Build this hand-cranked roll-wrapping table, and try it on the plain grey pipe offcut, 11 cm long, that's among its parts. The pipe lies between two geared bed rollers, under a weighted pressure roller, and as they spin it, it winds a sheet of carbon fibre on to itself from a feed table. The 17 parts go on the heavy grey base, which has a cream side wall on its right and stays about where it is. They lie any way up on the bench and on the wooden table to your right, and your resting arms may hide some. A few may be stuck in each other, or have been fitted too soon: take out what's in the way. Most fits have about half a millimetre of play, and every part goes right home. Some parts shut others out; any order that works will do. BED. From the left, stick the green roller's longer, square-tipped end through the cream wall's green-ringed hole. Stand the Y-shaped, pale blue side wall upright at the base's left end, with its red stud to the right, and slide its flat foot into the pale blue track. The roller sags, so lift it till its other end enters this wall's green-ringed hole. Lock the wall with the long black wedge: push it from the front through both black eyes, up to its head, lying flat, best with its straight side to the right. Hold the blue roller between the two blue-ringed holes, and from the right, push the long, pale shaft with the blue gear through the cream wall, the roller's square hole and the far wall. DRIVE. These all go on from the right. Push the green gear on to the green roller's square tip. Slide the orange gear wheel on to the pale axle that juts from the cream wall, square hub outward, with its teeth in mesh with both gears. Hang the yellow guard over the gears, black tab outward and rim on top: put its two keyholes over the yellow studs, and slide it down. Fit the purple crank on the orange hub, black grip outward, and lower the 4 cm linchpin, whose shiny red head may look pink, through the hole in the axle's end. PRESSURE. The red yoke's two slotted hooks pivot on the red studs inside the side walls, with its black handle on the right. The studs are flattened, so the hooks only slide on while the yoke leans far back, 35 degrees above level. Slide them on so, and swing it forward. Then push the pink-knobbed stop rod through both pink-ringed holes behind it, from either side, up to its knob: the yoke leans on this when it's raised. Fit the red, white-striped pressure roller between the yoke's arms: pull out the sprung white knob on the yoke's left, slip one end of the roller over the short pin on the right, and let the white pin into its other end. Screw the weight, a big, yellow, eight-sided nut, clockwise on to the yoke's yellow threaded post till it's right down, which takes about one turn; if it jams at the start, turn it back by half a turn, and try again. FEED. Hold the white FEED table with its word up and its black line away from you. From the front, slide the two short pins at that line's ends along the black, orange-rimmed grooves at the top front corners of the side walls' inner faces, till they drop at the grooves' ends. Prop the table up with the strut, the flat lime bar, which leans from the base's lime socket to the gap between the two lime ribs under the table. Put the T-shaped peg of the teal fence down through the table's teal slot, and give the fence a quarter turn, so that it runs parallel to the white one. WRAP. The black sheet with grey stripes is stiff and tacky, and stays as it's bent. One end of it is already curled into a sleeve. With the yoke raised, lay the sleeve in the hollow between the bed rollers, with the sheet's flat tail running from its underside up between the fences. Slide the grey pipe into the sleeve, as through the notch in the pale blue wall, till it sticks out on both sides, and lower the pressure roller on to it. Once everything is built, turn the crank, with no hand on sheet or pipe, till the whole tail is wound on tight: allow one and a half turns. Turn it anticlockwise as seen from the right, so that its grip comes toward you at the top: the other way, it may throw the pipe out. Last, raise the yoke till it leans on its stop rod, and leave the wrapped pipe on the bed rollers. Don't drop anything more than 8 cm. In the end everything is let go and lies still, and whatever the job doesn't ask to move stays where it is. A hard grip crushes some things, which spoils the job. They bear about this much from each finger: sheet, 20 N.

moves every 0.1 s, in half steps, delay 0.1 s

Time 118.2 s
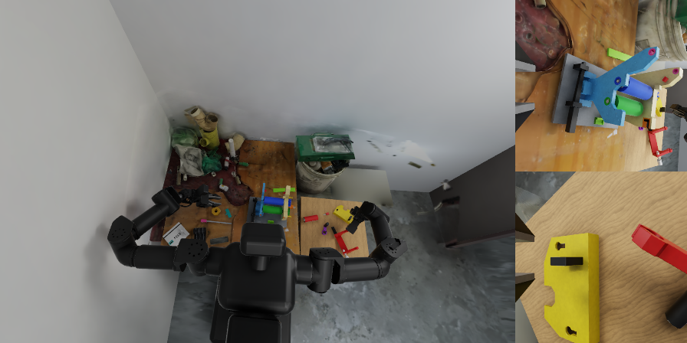C562 R661846359520594526421500561029e633746281 L453803363577563509511500401029e376730289

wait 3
R485516487
R473528475498498501500
R468534469495498503500
R487532486
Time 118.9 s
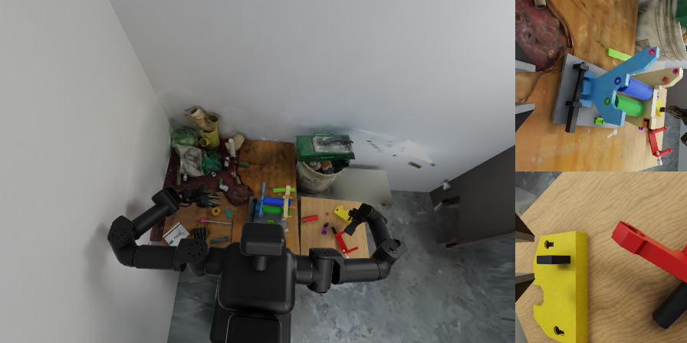C562 R658849355520595525421500561029e633746280 L453803363577563509511500401029e376730289

R498530501
R500528504
R499520507
R500516504
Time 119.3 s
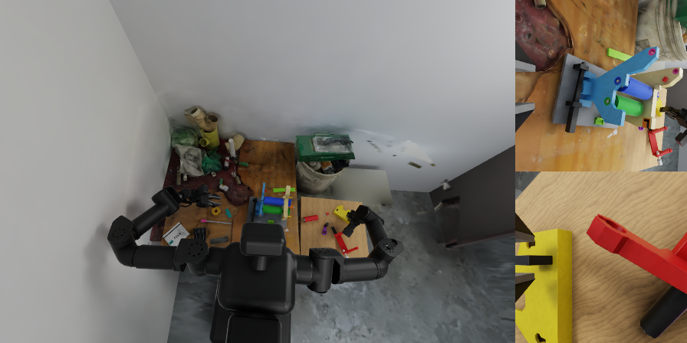C562 R658855355520595525421501561029e632749281 L453803363577563509511500401029e376730289

R498514505
R500512504
R498512505
R498514505
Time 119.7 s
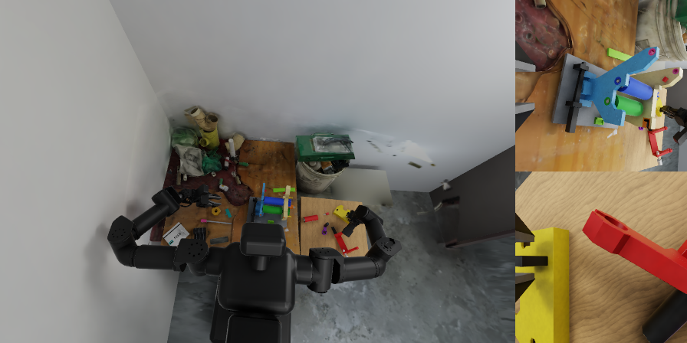C562 R659857356520595525421501562029e631751283 L453803363577563509511500401029e376730289

R498512505
R497506503501498502470
R496502502501498502470
R497502499500500500482
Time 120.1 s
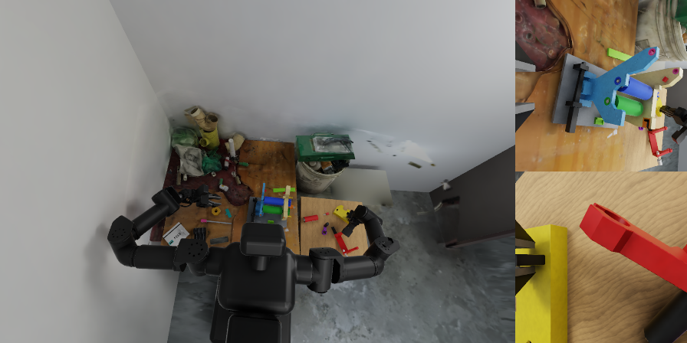C562 R659858357519595525421500561010e630752284 L453803363577563509511500401029e376730289

R499502498498500501491
R499502498498500501491
R498502501500500500491
hold
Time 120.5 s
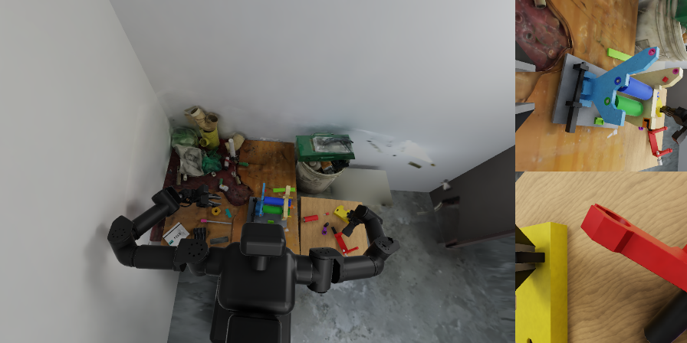C562 R659858357519595525421500561010e630752284 L453803363577563509511500401029e376730289

hold
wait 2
R493476499499500503491
R488450499498502505491
R472446502495510513491
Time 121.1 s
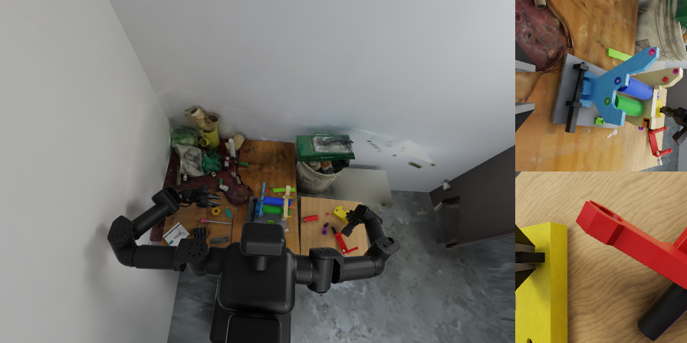C562 R656855356517596523421499561010e631751283 L453803363577563509511500401029e376730289

R451458503492516521491
R461474507497510517491
R463476506497512517491
R447472500491518524491
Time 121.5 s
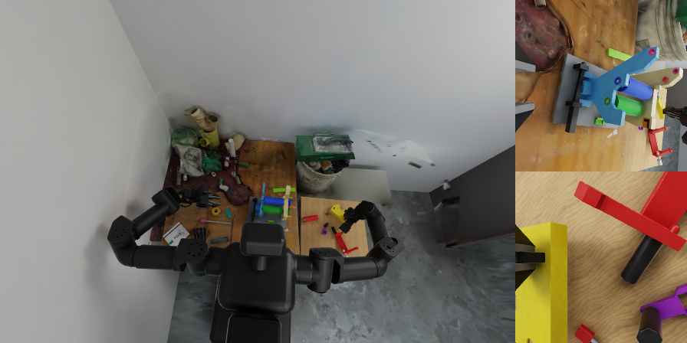C562 R647849355505599516428492569010e632748283 L453803363577563509511500401029e376730289

R467478504496512515491
R465478505496510515491
R445474501491516524491
R462480504494512516491
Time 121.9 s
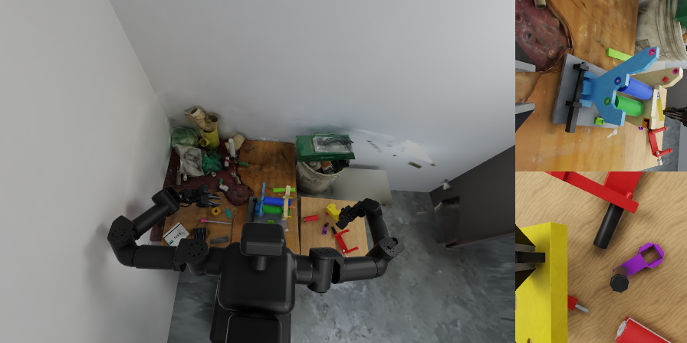C562 R636845355491599510438486577010e632748283 L453803363577563509511500401029e376730289

R461482502494512516491
R445474499491516524491
R463482502494510516491
R463482502494512516491
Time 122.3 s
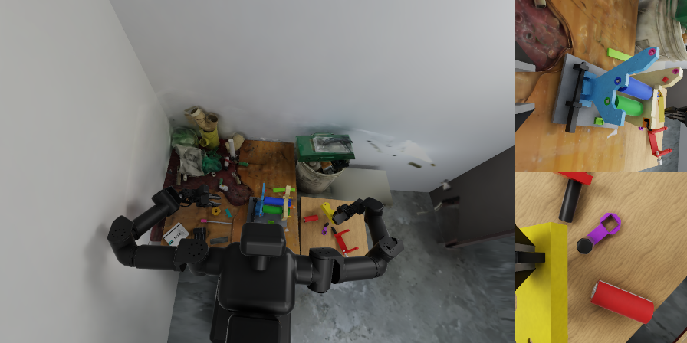C562 R627841354479598506446483582010e632749283 L453803363577563509511500401029e376730289

R443474500491518524491
R462482500494510516491
R466484498494512516491
R445476499491518524491
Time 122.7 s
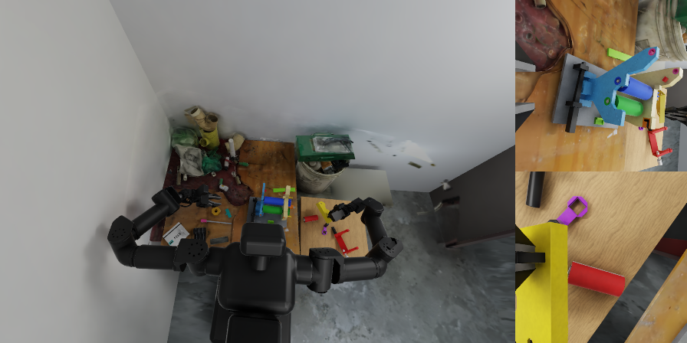C562 R617837354465594504458481589010e632749282 L453803363577563509511500401029e376730289

R462482498493510514491
R463482497493510514491
R449472499491518524491
R463482497494512516491
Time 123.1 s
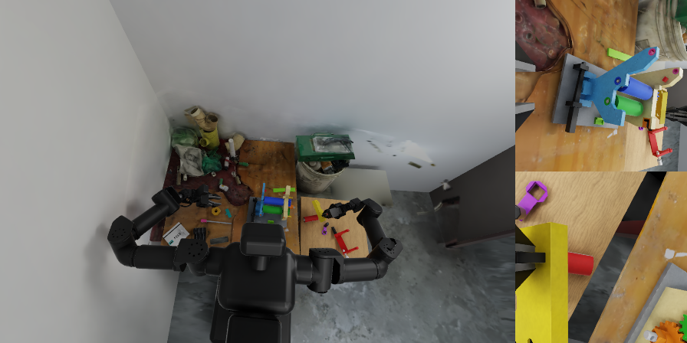C562 R605833354451587502470481593010e632749280 L453803363577563509511500401029e376730289

R463484497493510514491
R446474498489516525491
R462482498492510517491
R465484496493512514491
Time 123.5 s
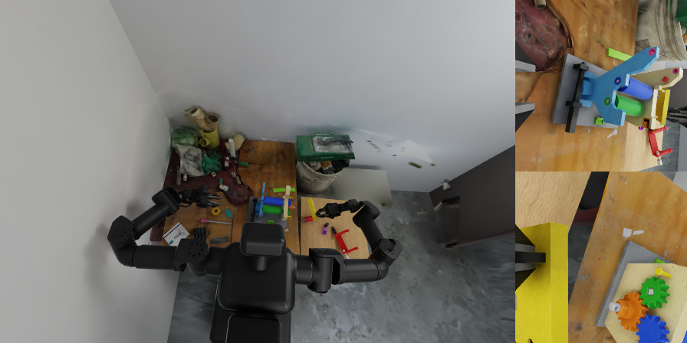C562 R596830353441580501479483596010e632748279 L453803363577563509511500401029e376730289

R446474498491518524491
R461482496492510517491
R463484495492510515491
R445476499491518524491
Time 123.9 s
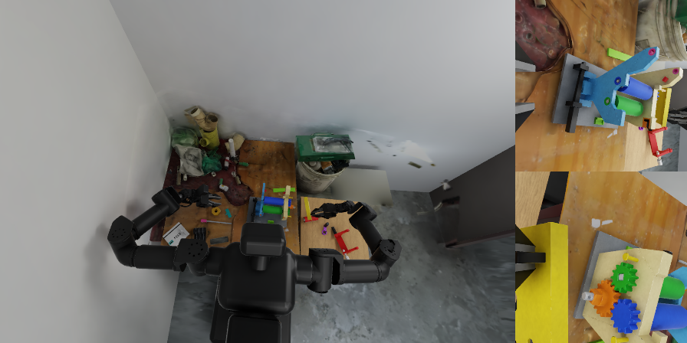C562 R587825353430571503492487599010e633748277 L453803363577563509511500401029e376730289

R461484496494510516491
R468488493492508512491
R461480501492514517491
R459482497492512517491e499508487
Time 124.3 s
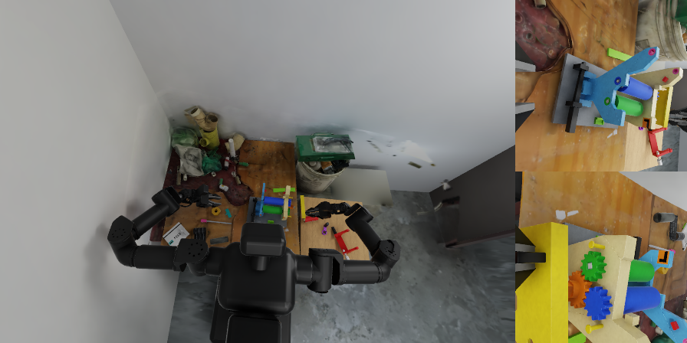C562 R576821353421560507503493600010e633748276 L453803363577563509511500401029e376730289

R480492496495506509491e498508490
R482492499497506508491
R479488503496506511491
R480488500498506510491
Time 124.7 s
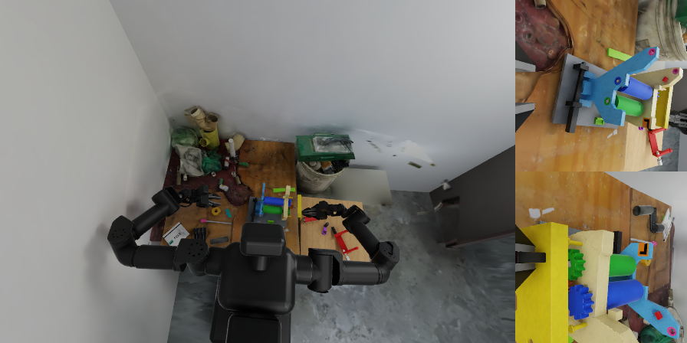C562 R572820352417555508507496600010e633749275 L453803363577563509511500401029e376730289

R485492500497506508491
R489492501497504503491
R490494502497504503491
R490492502498504505491
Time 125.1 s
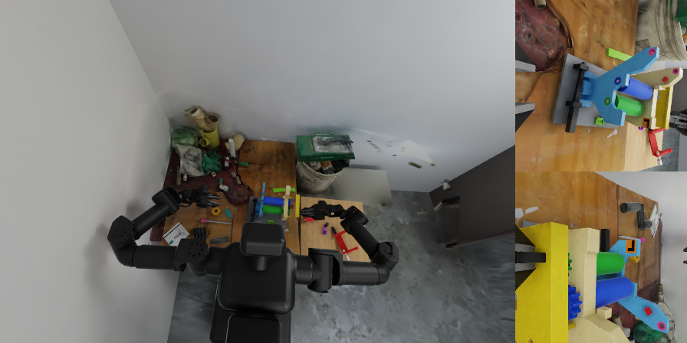C562 R569818352415552510510498599010e633749274 L453803363577563509511500401029e376730289

R492494502498504505491
R489494501
R494496501
hold
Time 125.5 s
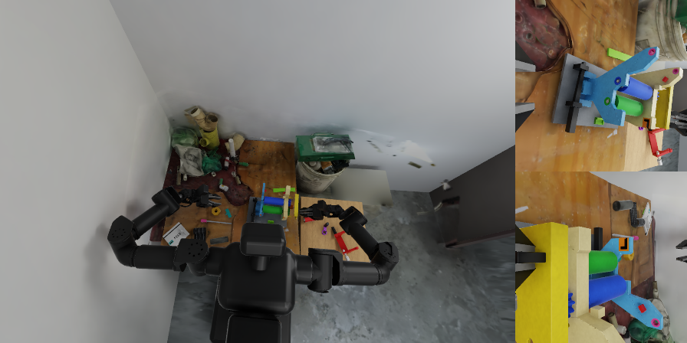C562 R567817352414550511512499599010e633749274 L453803363577563509511500401029e376730289

hold
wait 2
R491500504
R480502505
R471500505498498501491
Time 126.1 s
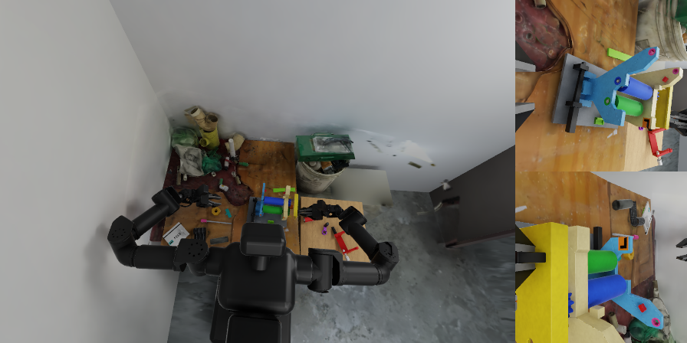C562 R565818352414550511513499599010e633750274 L453803363577563509511500401029e376730289

R473500504
R480498505
R491500504
R495500504
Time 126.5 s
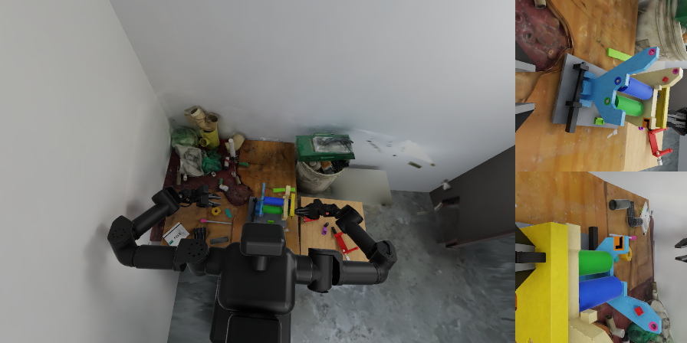C562 R562818353414550510512501599010e632751275 L453803363577563509511500401029e376730289

R496502502
R496502500
R496502500
R497500497
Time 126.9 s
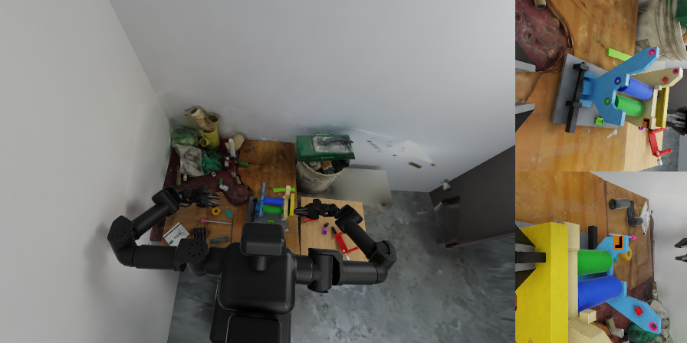C562 R561818353414550510512500599010e632752275 L453803363577563509511500401029e376730289

R497498499
R496498500
R496498502
R497498503
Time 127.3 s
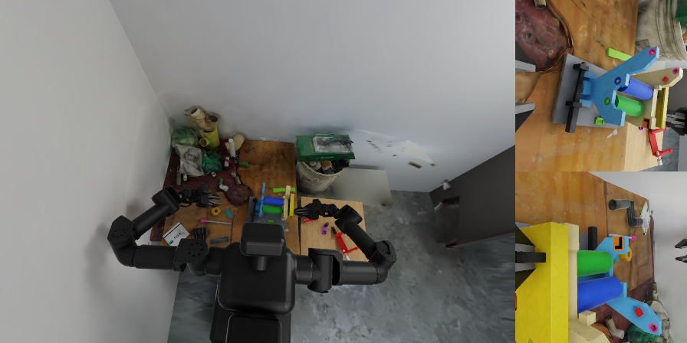C562 R561818353414550510512501599010e632752275 L453803363577563509511500401029e376730289

R495498504
R491498504
R488498503
R486498504
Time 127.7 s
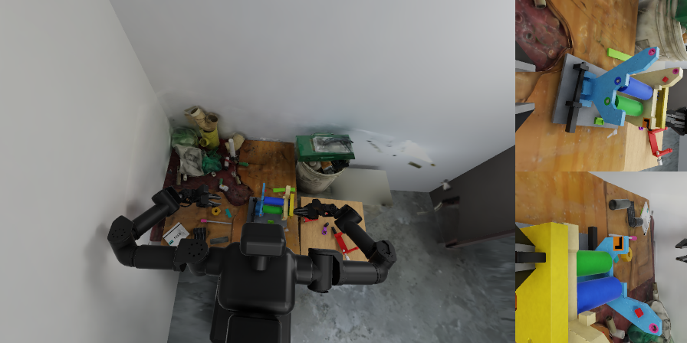C562 R561818353414551510512501599010e632752275 L453803363577563509511500401029e376730289

R486498504
R488498503
R489498505
R491498504
R491498504
R491498504
R491498504
R491498504
R491498504
R491498504
R491498504
R491498504
R491498504
R497498503503498501490
R502498504501496502490
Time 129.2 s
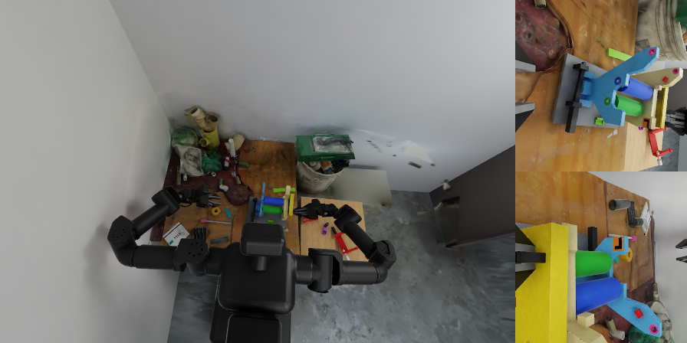C562 R560818353414550509511501599010e632752275 L453803363577563509511500401029e376730289

R502498504
R507498501500498500491
R512498501500496500491
R509498500
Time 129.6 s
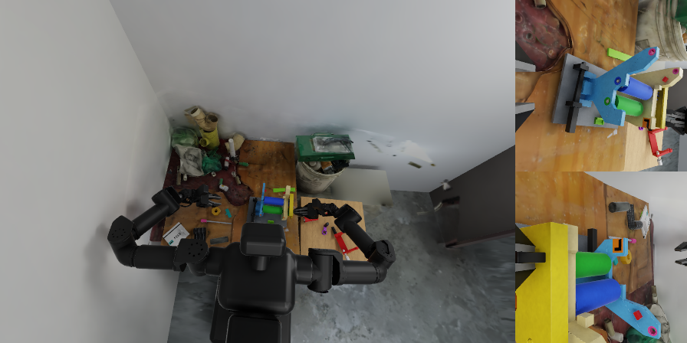C562 R561818353414550507509501600010e631753276 L453803363577563509511500401029e376730289

hold
hold
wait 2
R496498502502504499491
R493498503502508499491
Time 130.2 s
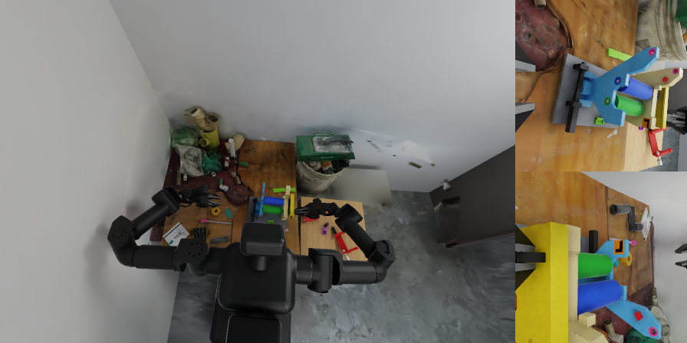C562 R561818353414550508510501600010e631752276 L453803363577563509511500401029e376730289

R494498501
R496500502
R496500502
R496502502
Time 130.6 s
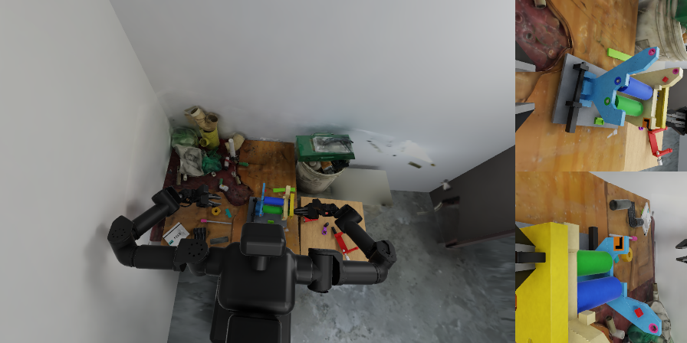C562 R561818353414551510511501599010e632752275 L453803363577563509511500401029e376730289

R494502501
R493500499
R494498501
R492496502
R492496502
R491496504
R488498503
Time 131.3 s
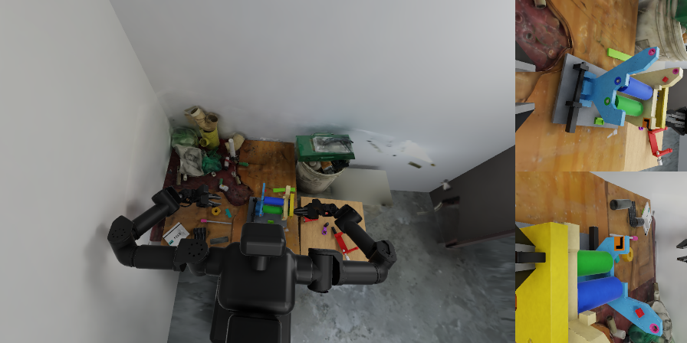C562 R561818353414551509511501599010e632752275 L453803363577563509511500401029e376730289

R484498503
R484498503
R484498503
R484498503
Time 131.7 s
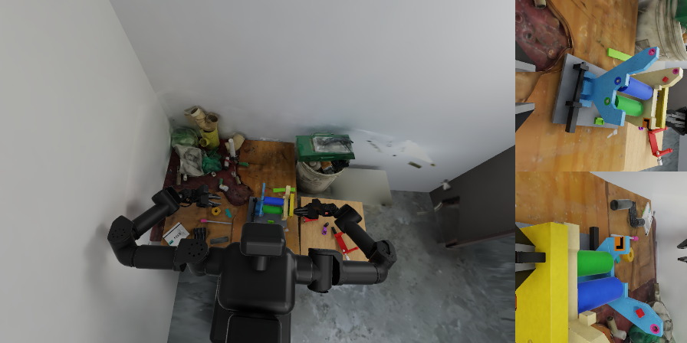C562 R561818353415551509511501599010e632752275 L453803363577563509511500401029e376730289

R484498503
R484498503
R484498503
R484498503
R484498503
R484498503
R484498503
R484498503
R484498503
R484498503
R490498502
R495498503
R498498501
R503498501
R507498501501500502491
R509500500
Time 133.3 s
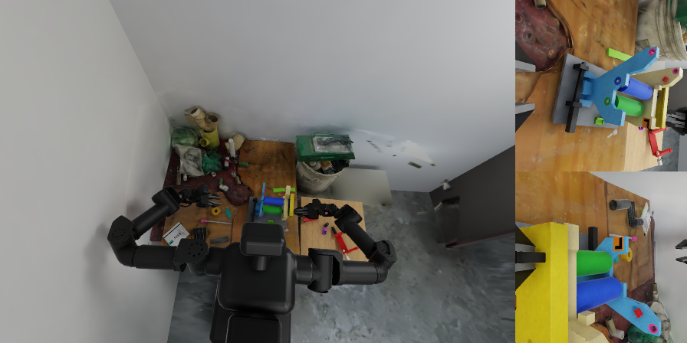C562 R561818353414550509511500599010e632752275 L453803363577563509511500401029e376730289

R507502501
hold
hold
hold
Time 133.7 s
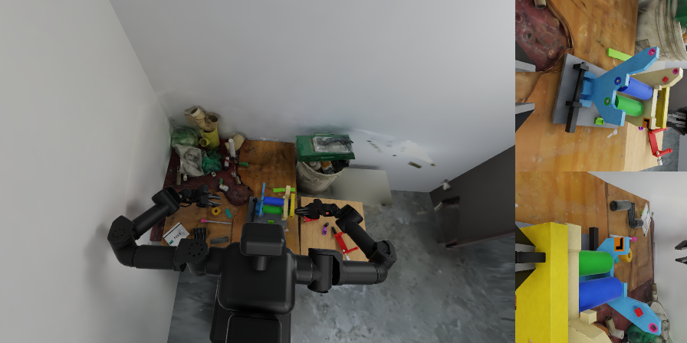C562 R562818353414550509511500599010e632752275 L453803363577563509511500401029e376730289

hold
R498498501
R494496501
R495498503
R499502503
R499502503
